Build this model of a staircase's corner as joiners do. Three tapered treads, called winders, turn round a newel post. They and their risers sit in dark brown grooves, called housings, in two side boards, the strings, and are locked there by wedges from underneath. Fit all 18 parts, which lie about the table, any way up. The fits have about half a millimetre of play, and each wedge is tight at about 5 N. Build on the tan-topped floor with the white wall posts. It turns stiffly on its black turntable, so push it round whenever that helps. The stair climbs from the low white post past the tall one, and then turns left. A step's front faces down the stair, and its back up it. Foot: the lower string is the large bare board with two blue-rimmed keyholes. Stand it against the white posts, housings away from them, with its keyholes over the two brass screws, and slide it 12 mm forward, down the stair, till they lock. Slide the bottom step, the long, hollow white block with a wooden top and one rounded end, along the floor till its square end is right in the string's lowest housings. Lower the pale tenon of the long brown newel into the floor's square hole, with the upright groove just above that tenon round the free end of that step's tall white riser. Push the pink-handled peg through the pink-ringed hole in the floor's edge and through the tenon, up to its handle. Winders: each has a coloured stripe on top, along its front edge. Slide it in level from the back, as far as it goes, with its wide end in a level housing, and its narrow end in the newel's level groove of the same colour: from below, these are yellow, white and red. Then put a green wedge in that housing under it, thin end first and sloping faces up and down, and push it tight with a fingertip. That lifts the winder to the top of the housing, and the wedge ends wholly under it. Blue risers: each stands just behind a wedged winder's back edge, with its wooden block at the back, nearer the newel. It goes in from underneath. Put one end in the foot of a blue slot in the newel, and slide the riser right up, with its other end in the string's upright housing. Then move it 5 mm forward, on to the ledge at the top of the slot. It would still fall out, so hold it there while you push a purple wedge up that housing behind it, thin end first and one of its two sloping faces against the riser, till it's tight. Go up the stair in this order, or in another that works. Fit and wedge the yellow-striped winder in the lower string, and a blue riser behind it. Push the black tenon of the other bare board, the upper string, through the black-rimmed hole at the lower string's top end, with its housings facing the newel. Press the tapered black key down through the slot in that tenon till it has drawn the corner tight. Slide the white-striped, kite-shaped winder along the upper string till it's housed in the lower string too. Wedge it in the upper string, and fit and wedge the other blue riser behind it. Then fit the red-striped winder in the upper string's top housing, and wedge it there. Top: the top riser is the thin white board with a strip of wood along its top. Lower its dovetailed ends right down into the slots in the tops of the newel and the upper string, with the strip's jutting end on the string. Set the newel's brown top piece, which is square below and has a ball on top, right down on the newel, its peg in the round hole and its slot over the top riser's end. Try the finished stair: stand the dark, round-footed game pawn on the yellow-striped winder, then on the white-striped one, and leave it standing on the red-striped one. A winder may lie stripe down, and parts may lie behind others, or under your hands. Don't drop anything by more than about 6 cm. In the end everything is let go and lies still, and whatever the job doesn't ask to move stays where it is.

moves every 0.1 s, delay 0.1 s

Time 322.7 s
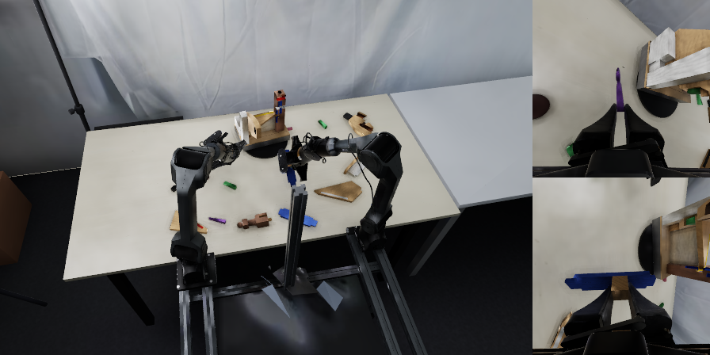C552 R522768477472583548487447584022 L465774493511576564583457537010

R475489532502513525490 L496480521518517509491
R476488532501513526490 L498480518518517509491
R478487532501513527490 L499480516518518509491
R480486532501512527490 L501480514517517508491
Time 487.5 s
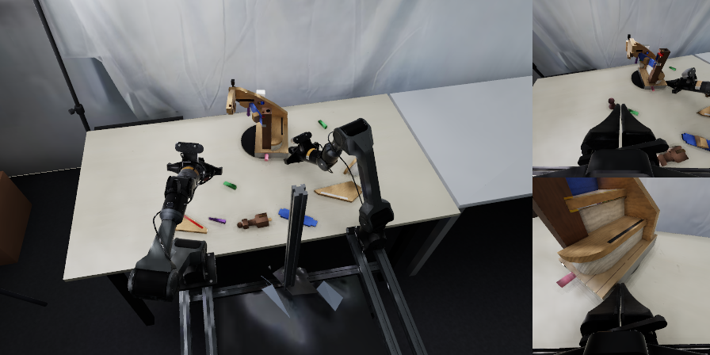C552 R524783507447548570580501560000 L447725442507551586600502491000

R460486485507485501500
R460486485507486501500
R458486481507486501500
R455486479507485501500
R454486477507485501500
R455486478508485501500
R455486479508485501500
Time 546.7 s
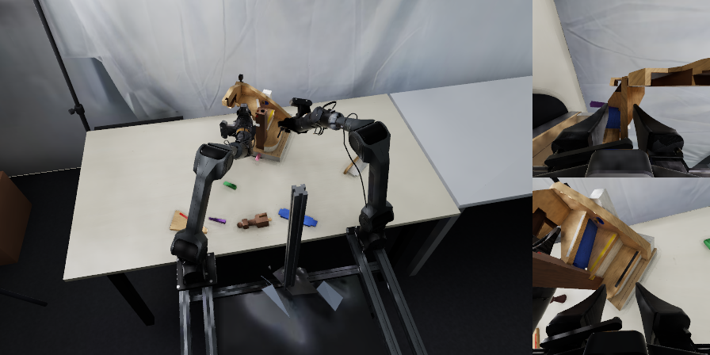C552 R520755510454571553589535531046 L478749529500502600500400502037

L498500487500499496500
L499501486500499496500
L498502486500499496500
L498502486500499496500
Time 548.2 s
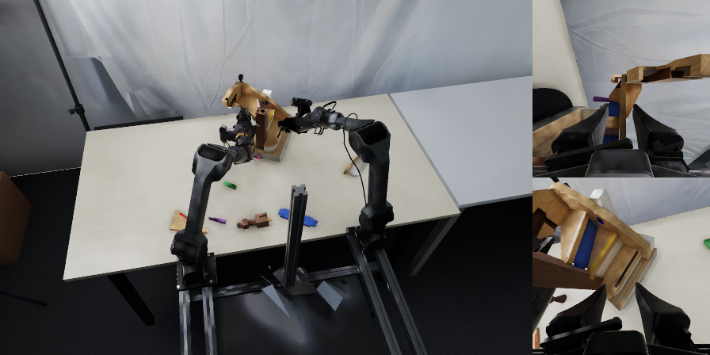C552 R520755510454571553589535531046 L478748523500502600499400502037

L499500498
hold
hold
hold
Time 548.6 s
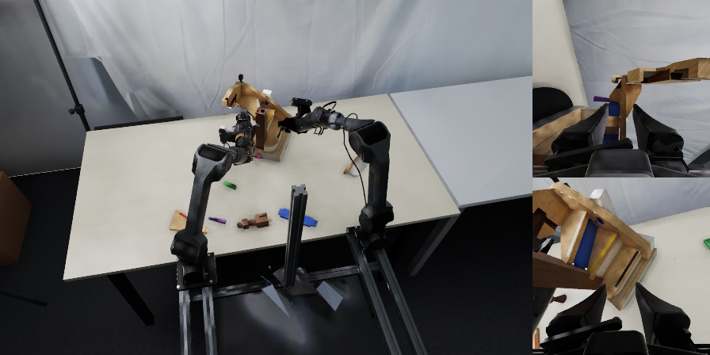C552 R520755510454571553589535531046 L477748523499502600498400502037

R506502513501498497489
R512505527501497494489
R512505524501496494494
R516509524500495493500
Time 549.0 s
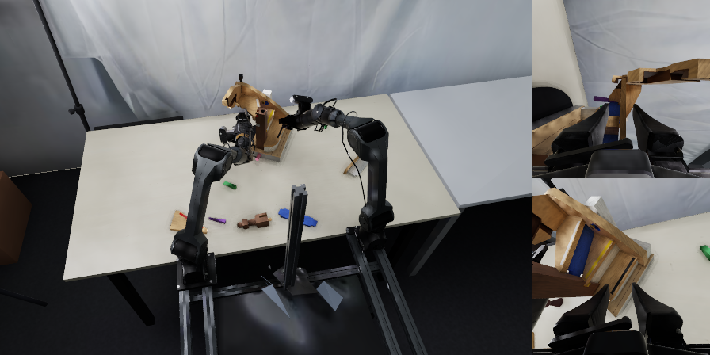C552 R522756517455572554589532532036 L477748523499502600497400502037

R519511525500494491500
R523513530500494490500
R518510521500495492500
R520511520500495492500
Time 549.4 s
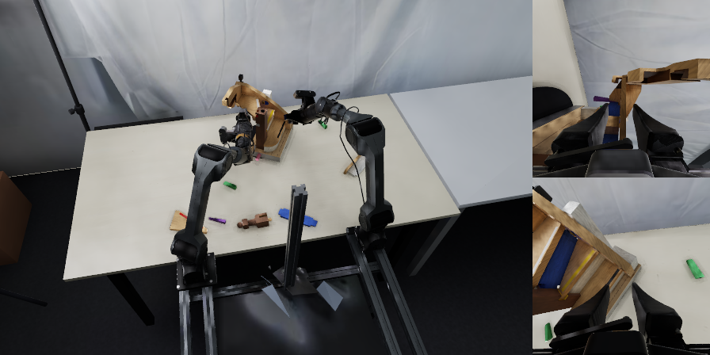C552 R528758525458574552590525536035 L477748523499502600497400502037

R522512521500495492500
R527514525500494491500
R522511518499496492500
R523512516499496492500
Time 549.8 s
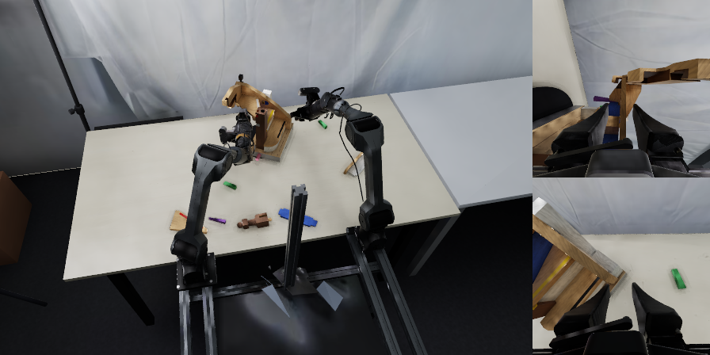C552 R536762534462577551590518540035 L477748523499502600497400502037

R526513517498496492500
R531515520498495491500
R525512514498496493500
R527513512498497492500
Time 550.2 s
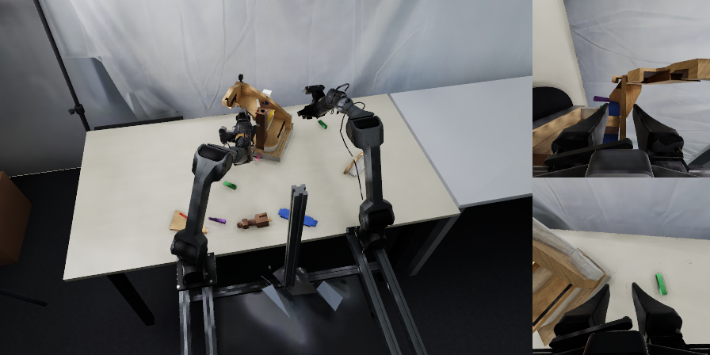C552 R545766541466580549590511543035 L477748523499502600497400502037

R529514513498496492500
R534516515498496491500
R528513510498497493500
R524514508498498494500
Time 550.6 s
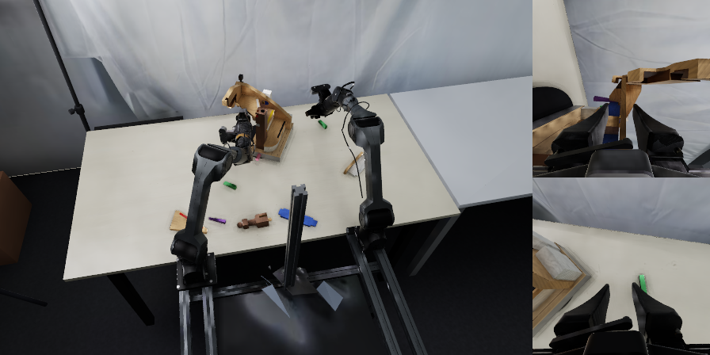C552 R555771546471583547589505545035 L477748523499502600497400502037

R519513507498498494500
R517513507498497495500
R516512505498498495500
R514510504498498496500
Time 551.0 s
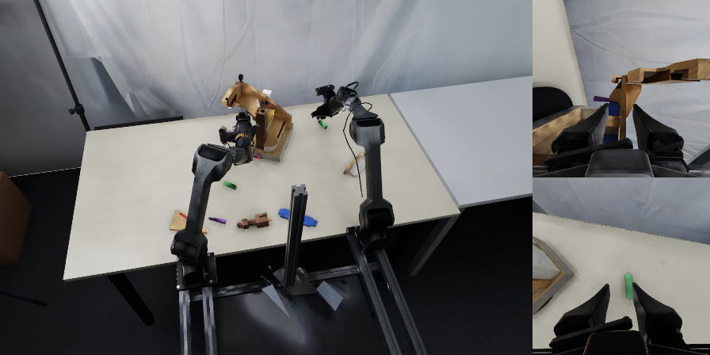C552 R560775549474585546589502546035 L477748523499502600497400502037

R509506501498498497500
R505506501499498498500
R502507501
R500508502
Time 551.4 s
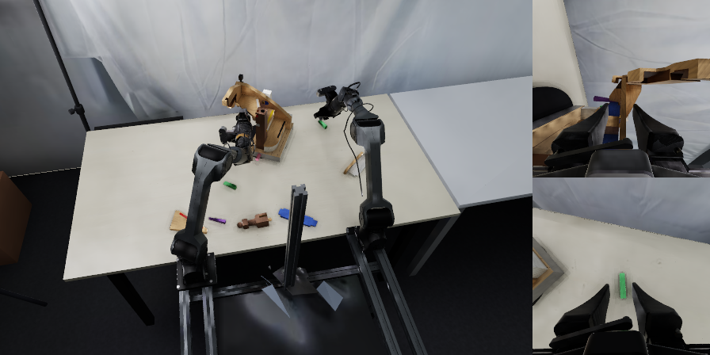C552 R563777550475585545588501547035 L477748523499502600497400502037

R500508503
R500508503
R500506503499500498500
R500503502
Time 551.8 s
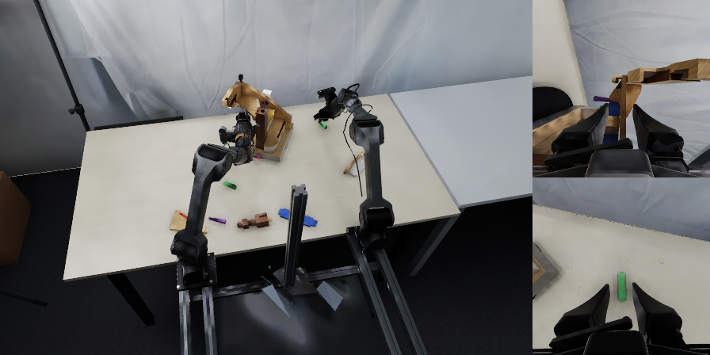C552 R563780552475586545588501548035 L477748523499502600497400502037

hold
R499501498
R498501497
R498501497
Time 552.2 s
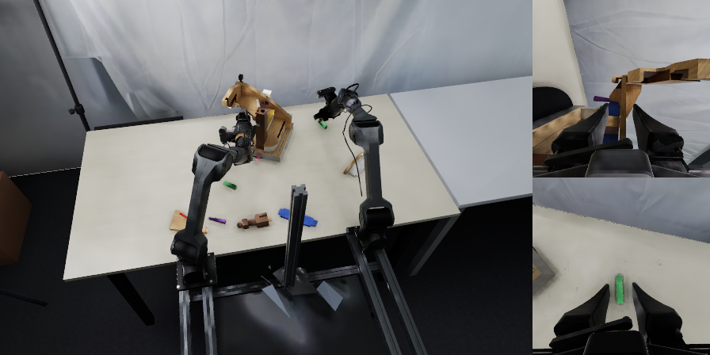C552 R563780552476586545588499547035 L477748523499502600497400502037

R498501498
R498501498
R498501498
R498501498
R498501498
R499501498
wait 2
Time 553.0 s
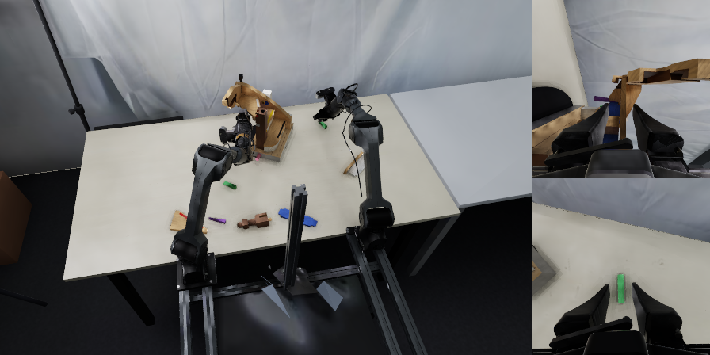C552 R563780552476586545588500548035 L477748523499502600497400502037

hold
R499506502
R497511506
R498510505
R497510505
R497509505
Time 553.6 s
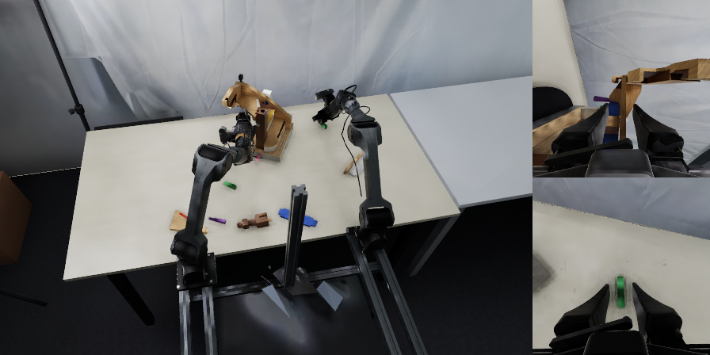C552 R562784553476587544588500548035 L477748523499502600497400502037

R497508506
R497508505
R498506505
R498506505
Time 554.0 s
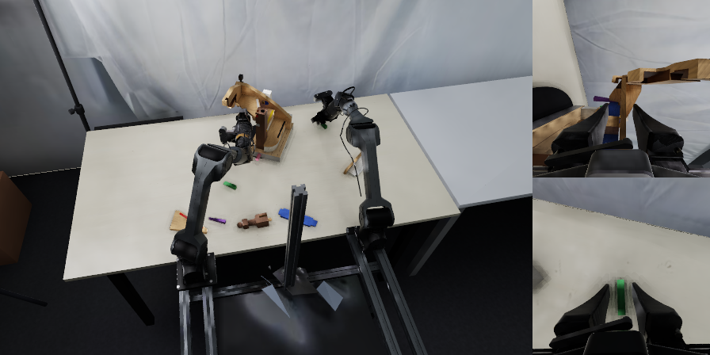C552 R561787554476587544588500548035 L477748523499502600497400502037

R498506505
R498506504
R498504502
R499501501
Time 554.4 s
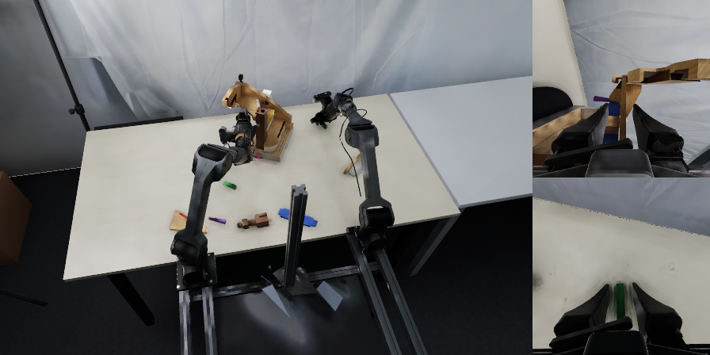C552 R561789556476587544588500548035 L477748523499502600497400502037

hold
hold
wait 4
R500500500500500500465
R500500500500500500465
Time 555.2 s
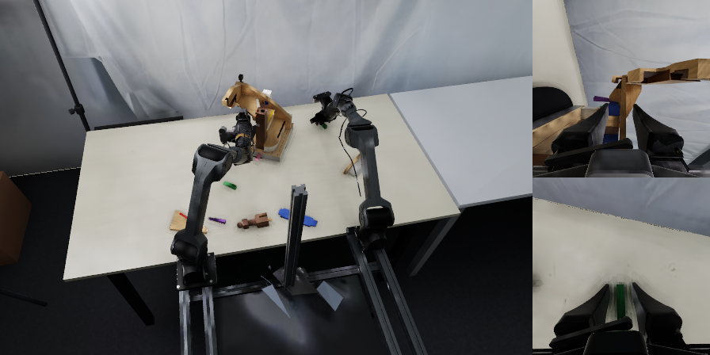C552 R560789556476587544588500548020 L477748523499502600497400502037

R500500500500500500481
R500500500500500500490
R500500500500500500490
R500500500500500500490
R499489499 L503499486500501498493
R498479498500501501490 L507499472499501496493
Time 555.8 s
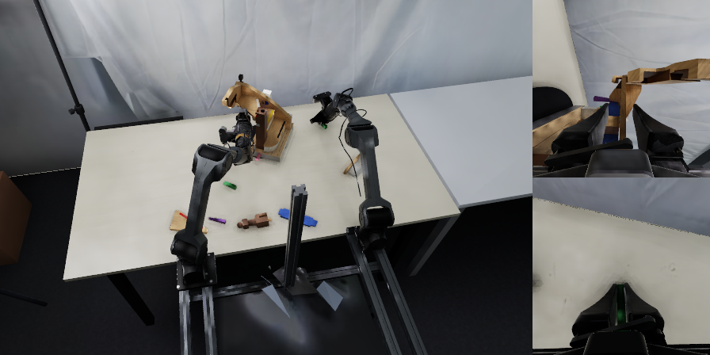C552 R560789556476587544588500548011 L477748522499502600497400502034

R490469496501502505490 L508498462499502494500
R481461495502503508490 L508497459499502494500
R477462494503503509490 L506497461499502495500
R472466489501504512490 L503497461500502495500
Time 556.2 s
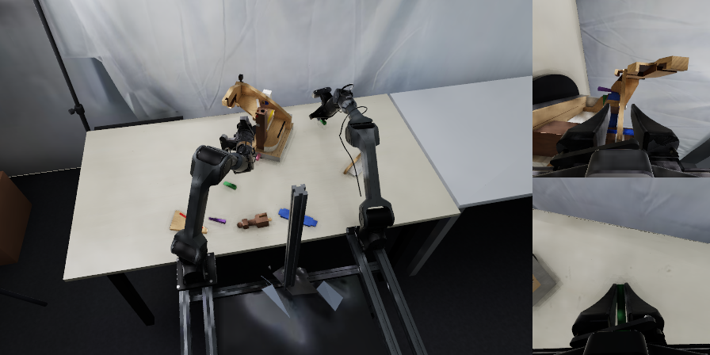C552 R557779554473585545589503546011 L480747508502504600492400504030

R469468487501505514490 L501498460500502495500
R469468488501506515490 L500499460499502496500
R470466487502507516490 L501498462499503495500
R470464486502507516490 L502497464500503495500
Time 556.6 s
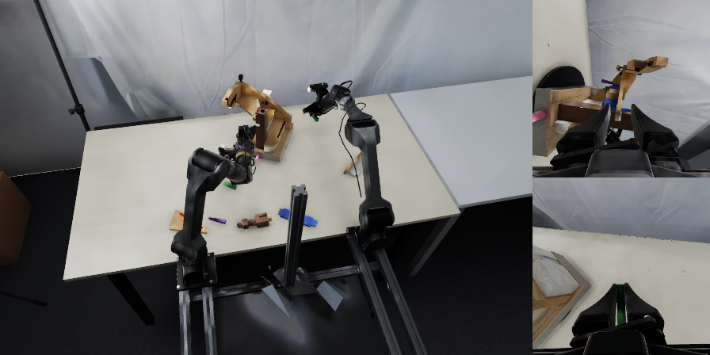C552 R547770550464581546590516541011 L481746495505505600487401505030

R472465486502508516490 L502497466500503495500
R473465484501508516490 L512494476500504492500
R474465482500509517490 L522491486500505490500
R477468483500508516490 L526490493501505489500
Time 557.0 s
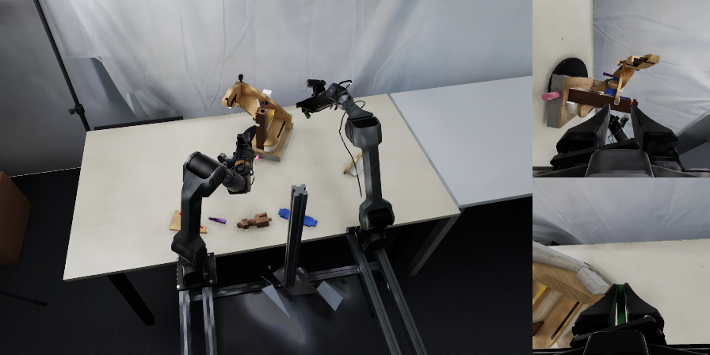C552 R538760544455575549589531534011 L484744485510504599479402506030

R480469482500508515490 L532488497500505488500
R482469481500509515490 L537484501500506487500
R483470481499509515490 L539484502500506487500
R484471480499509515490 L540485501499507487500
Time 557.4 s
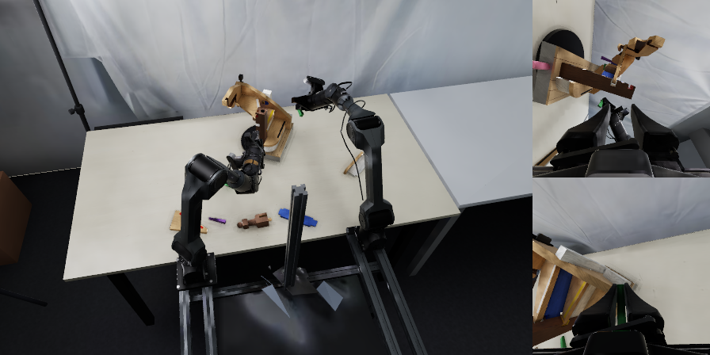C552 R531751537449568552586545526011 L495739485516500599467406505030

R486472479498510515490 L542485499498507486500
R488474479498510514490 L541488499498507487500
R489473475497511515490 L541489500497507487500
R489472471497512517490 L542490502497508488500
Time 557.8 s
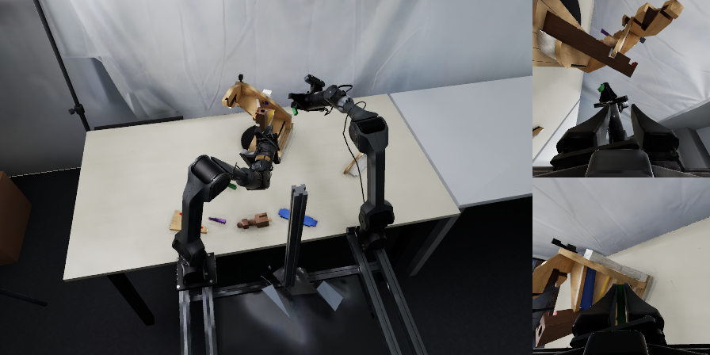C552 R526744530445563555581557517011 L506733484522497598454411507030

R493479479498509513490 L532495503497506492500
R495480477497510514490 L523500508497504495500
R498481475496511515490 L516503513497503498500
R499485479496510512490 L512505512497502499500
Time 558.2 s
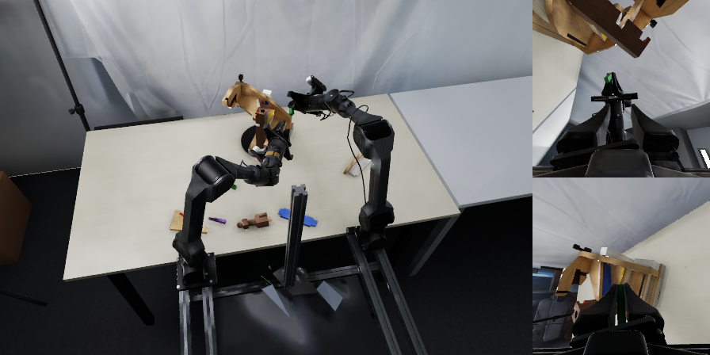C552 R523737522441556558572569507011 L515729485527495596446416511030

R500486481496509511490 L508505508
R502489482496509510490 L505505505
R503490482496509510490 L503506504
R502492484497508509490 L503506504
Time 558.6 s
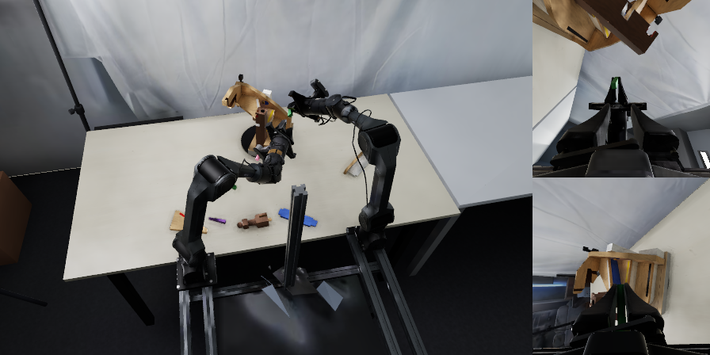C552 R522733514440552561563578496011 L517729486528496596445417512030

R502494490498505506490 L503506504
R503496492499505505490 L503505504
R504496492499505504490 L503505503
R504497491499505504490 L503505503
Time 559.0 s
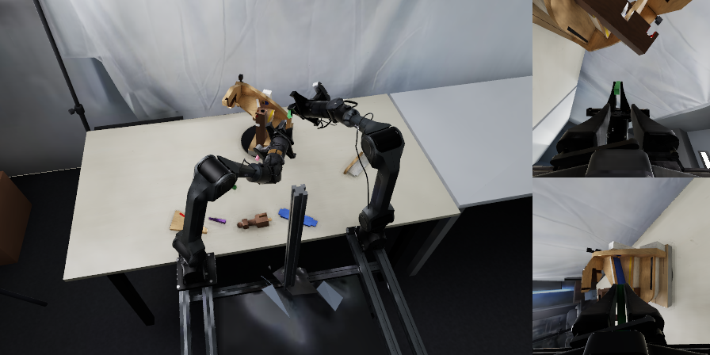C552 R522731511440550563558581491011 L517729486528496596445417512030

R504496492499504504490 L503505503
R504497492498504504490 L503505503
R504497492498504504490 L503505503
R503498494499504503490 L503504503
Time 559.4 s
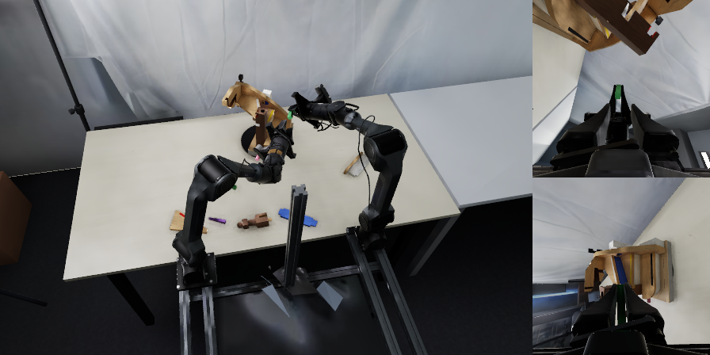C552 R523731508440549564554583487011 L517730487528497596445417513030

R503498497500503502490 L502503502
R503499499 L501501501
R503499500
R503499499
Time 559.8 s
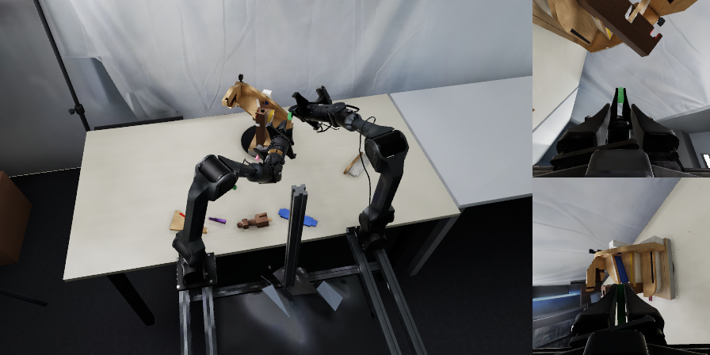C552 R523730507441548564553584486011 L517731487528497596445417513030

R503499499
R503499500
R503499500
R503499500
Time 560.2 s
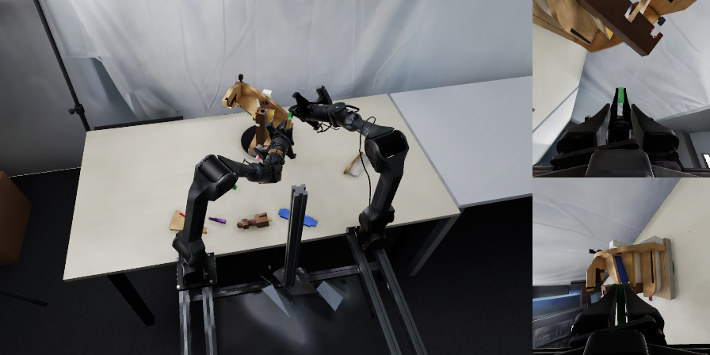C552 R523730507441548564553584486011 L518731487528497596446417514030

R503499500
R503500500
R502500500
hold
hold
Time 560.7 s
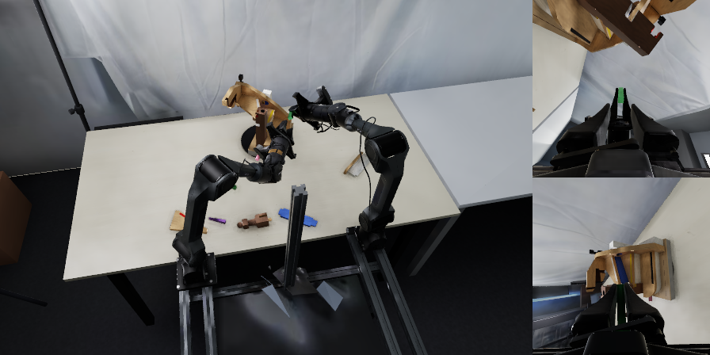C552 R523730507441548565553584486011 L518731487528497596446417514030

hold
L502500507
L503500513
L504499516
L504499515
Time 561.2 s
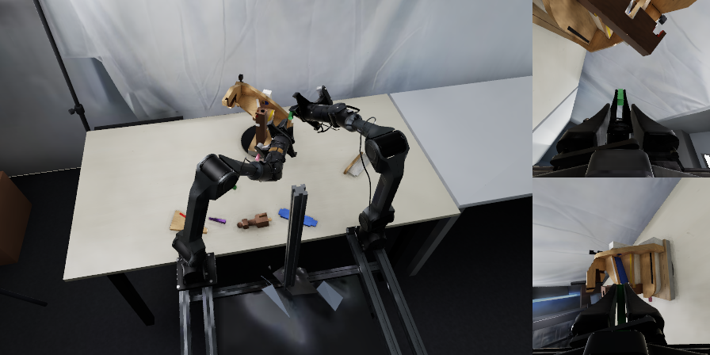C552 R523730507441548565553584486011 L518730490528497596446417514030

L503500512
L503500510
L502500508
L502500507
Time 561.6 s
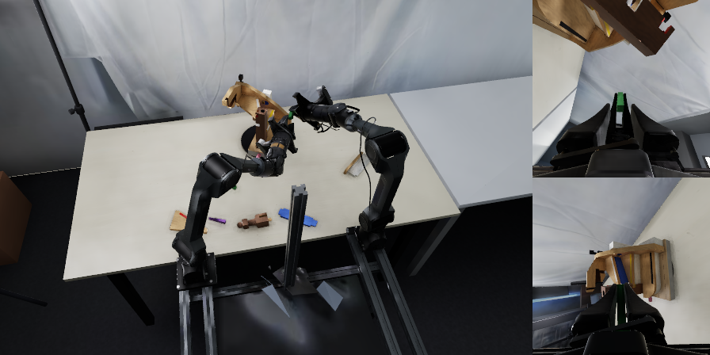C552 R523730507441548565553584486011 L519731494528497596445417514030

L502499507
L502499508
L502500505
L501500502
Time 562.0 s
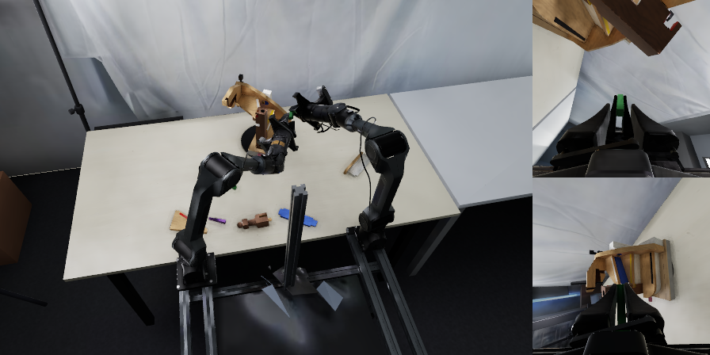C552 R523730507441548565553584486011 L520730497528497596445418514030

hold
hold
L500500500501500502470
L500500500501500502470
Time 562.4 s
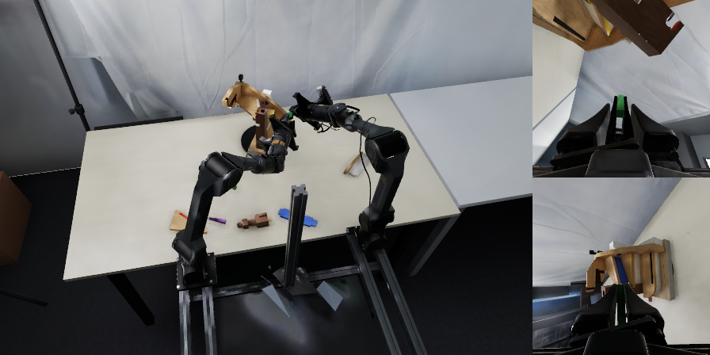C552 R523730507441548565553584486011 L520731497528498596445418514015

L500499500501500501485
L500499500500500501490
L500499500500500501490
L500500500500500501490
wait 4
R500500499500500500514
R500500499500500500513
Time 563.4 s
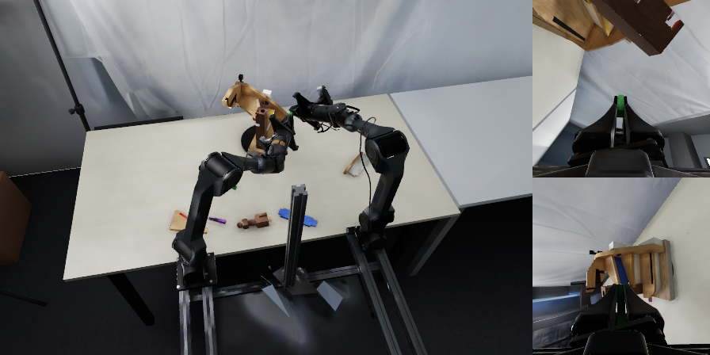C552 R523730507441548565553584486013 L520731497528498596446417514011

R500500500500500500509
hold
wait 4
R507495493
R514490486
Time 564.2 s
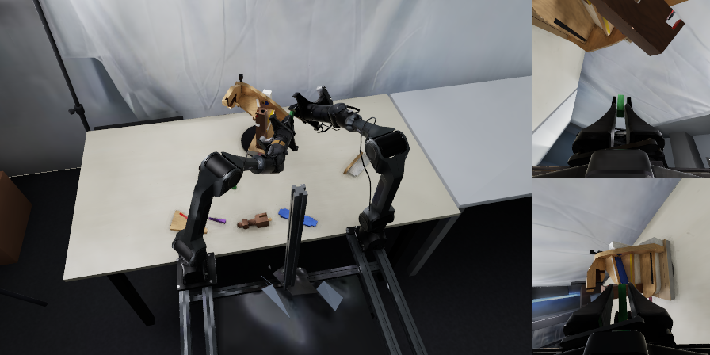C552 R524730507441548566552584486023 L520731497529498596447417514011

R516489484 L494494500503498504490
R515490484 L488491499504496508490
R508496489 L480485498507494515490
R504500494 L473481497508493519490
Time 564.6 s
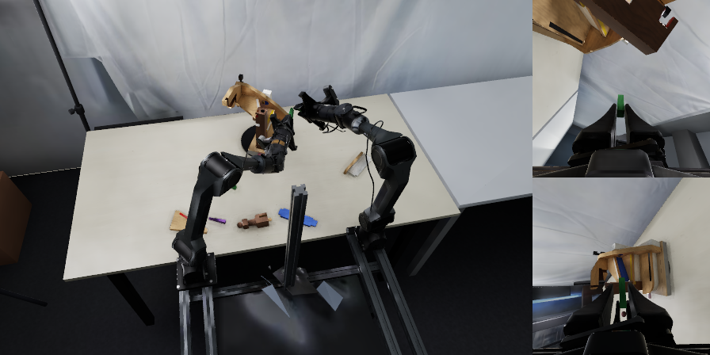C552 R528725502442547567552584486023 L519729497527497596453412511011

R502502497 L470481497508492521490
R502502498 L469481496508491522490
R501502499 L469483495508491522490
R501501499 L469483494507491523490
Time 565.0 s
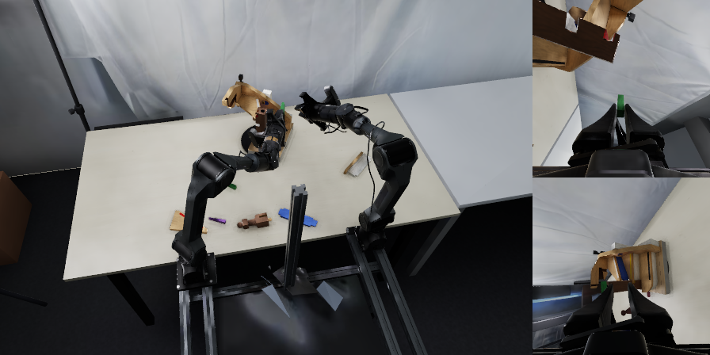C552 R528725502442547567552584486023 L510723496521494598475403499011

R501501499 L470484494507491523490
R501501499 L470484494506491523490
R501501499 L470486493506490523490
R501501499 L469486492505490523490
